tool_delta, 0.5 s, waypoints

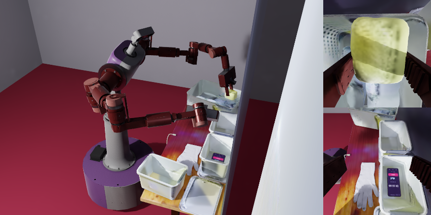R 229 999 1366, 22 71 67, 95 0 -32, 89. L 459 1124 1826, 22 96 -17, -57 -2 -82, 53. Base. Head -18 51. Camera 1311, 0 56 83, 100 0 0

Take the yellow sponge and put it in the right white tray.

R500500500500500500501 L528637471472524539496
